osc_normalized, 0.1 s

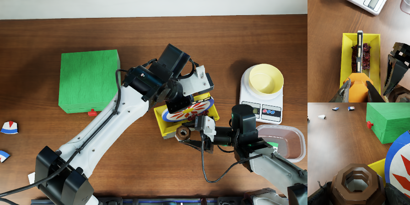R 220 -47 117, 16 94 -31, 98 -18 -1, 47. L 305 -53 217, 17 -53 -83, -96 -29 -1, 18. Camera 28 40 906, 35 1 -94, -1 -100 -1

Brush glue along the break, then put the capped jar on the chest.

[0.000, 0.000, 0.000, 0.000, 0.000, 0.000, 0.25, 0.002, -0.014, -0.005, 0.001, 0.001, -0.009, 0.91]
